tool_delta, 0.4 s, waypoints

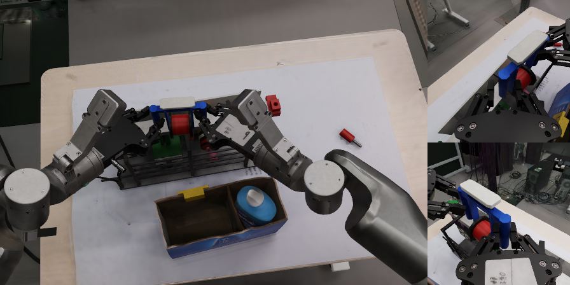R -16 743 340, -73 26 63, 65 0 76, 14. L -113 740 325, 59 42 69, 76 0 -65, 28. Camera 1030, 0 93 36, 100 0 0

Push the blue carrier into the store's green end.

R500500500501500500486 L500500512500500500490
